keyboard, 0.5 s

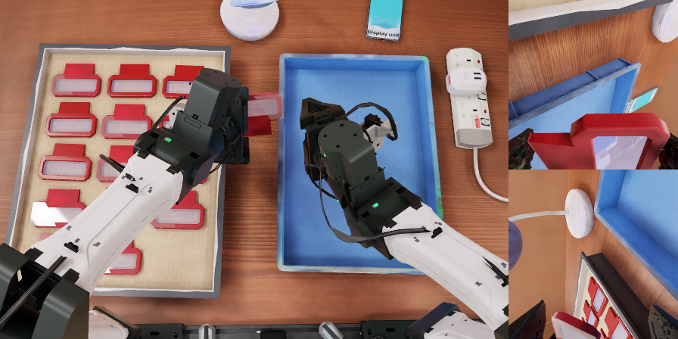R 84 739 317, -28 51 81, 14 86 -49, 64. L -27 748 327, 33 76 56, 0 -60 80, 71. Camera 888, -1 95 30, 100 1 0

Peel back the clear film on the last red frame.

R> r13 s2 i2 q11 j1 L> a6 r1 w6 k21 e3 l1 x16
